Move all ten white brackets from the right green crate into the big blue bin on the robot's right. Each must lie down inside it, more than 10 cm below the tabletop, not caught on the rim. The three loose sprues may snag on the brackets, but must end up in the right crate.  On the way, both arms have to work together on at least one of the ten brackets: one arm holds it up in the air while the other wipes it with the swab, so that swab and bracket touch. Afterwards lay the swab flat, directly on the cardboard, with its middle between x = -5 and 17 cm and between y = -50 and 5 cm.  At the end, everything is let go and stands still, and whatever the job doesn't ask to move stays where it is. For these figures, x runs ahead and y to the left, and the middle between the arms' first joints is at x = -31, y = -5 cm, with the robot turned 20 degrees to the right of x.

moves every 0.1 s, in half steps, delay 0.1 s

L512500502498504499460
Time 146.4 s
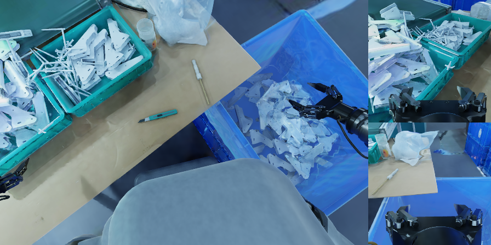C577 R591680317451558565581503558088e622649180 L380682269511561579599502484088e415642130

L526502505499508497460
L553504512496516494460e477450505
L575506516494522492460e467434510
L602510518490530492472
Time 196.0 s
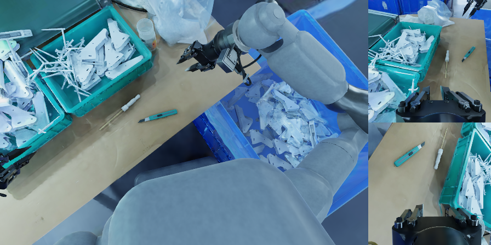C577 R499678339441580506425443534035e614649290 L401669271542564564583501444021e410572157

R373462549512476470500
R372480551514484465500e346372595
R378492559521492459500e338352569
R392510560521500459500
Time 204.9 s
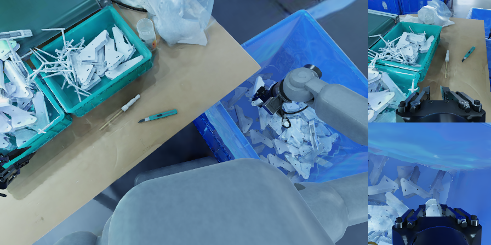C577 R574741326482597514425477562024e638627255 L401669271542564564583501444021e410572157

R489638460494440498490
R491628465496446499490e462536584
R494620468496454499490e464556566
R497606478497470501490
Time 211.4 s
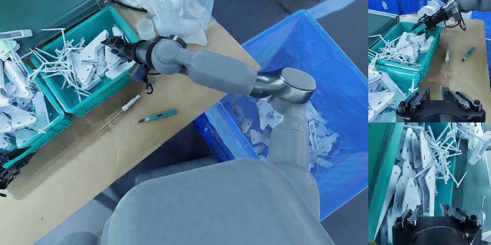C577 R434693364422547541459412524028e578663308 L401669271542564564583501444021e410572157

R465520515
R467524516
R473524518
R480518514
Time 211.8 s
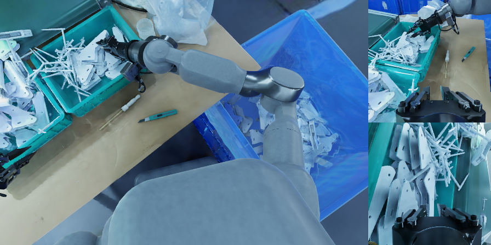C577 R428696367422546542460411523021e571665309 L401669271542564564583501444021e410572157

R484512509
R492506506
hold
hold
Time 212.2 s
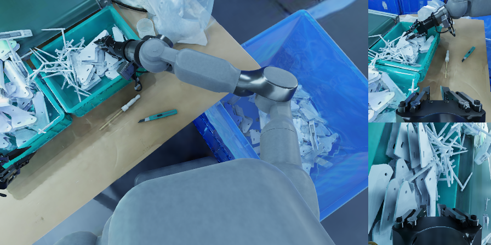C577 R425699368422547542460412524021e568665309 L401669271542564564583501444021e410572157

hold
hold
R498498499500500500480
R500498500500500500480
R500498500500500500489
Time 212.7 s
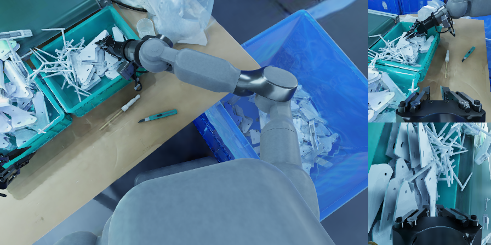C577 R425698368422546542460411524008e568665309 L401669271542564564583501444021e410572157

hold
R504494508
R505486517
R508474530500502500498
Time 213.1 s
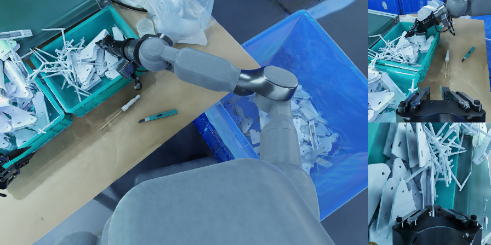C577 R425697369422546542460411523003e568664310 L401669271542564564583501444021e410572157

R511470536500504500499
R508450539500504506499
R508436539501504509499
R510436533499504510499
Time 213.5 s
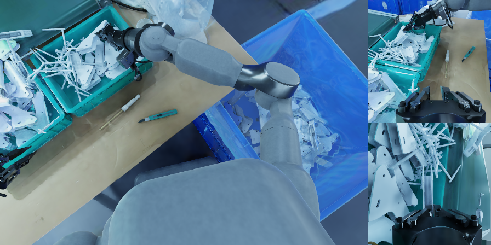C577 R426690375422545543462411524002e568662311 L401669271542564564583501444021e410572157

R505440523499502510499
R503460516499500508499
R502472511e499506497
R503486510e499508497
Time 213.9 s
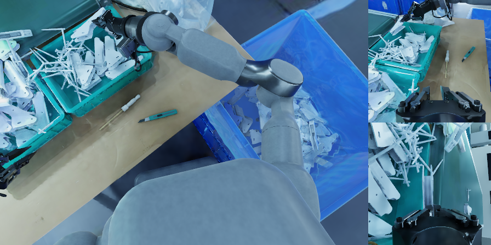C577 R427680379420541543467409525002e568660311 L401669271542564564583501444021e410572157

R499494502
hold
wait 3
R511492498499496496499
R521484495502494488499
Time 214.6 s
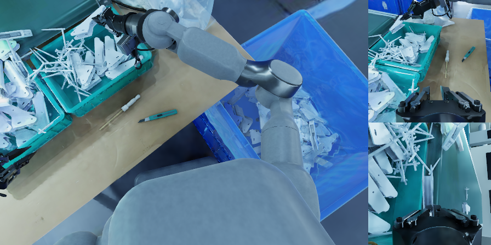C577 R428679380419541542467409526002e569659311 L401669271542564564583501444021e410572157

R546462497508488477499
R560450487511480468499
R587430488514476454499
R600422480515470444499
